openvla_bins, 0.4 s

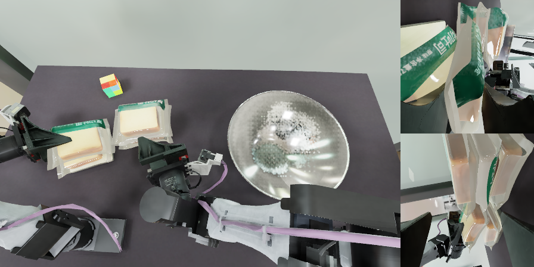R -130 42 492, -33 -76 56, 6 58 81, 86. L -362 22 524, 79 -36 50, 30 -49 -82, 34. Camera 561, -2 -39 -92

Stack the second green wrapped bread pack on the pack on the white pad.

118 109 138 128 129 126 255 113 134 121 123 122 130 147
